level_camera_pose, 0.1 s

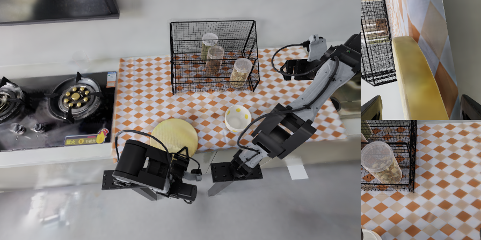R 414 540 487, -7 72 69, 100 2 7, 97. L 7 829 258, 32 28 90, -14 96 -25, 68. Camera 840, -1 89 46, 100 1 0
R603635372493572569600502507097 L502707315532528590486596475068

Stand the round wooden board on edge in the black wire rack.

R603635372493572570600502507098 L502706315533530590488595473044
